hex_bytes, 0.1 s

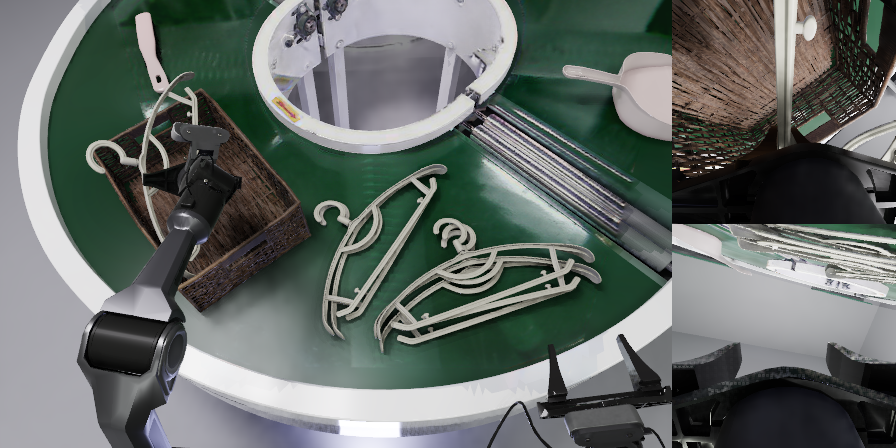R 300 715 179, -5 8 100, -97 24 -7, 85. L -308 735 510, -47 64 61, -87 -46 -18, 10. Camera 879, -6 87 48, 100 7 0

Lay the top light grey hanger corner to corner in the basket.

80080080080080080000086A7C48627FF7F67FBFFF
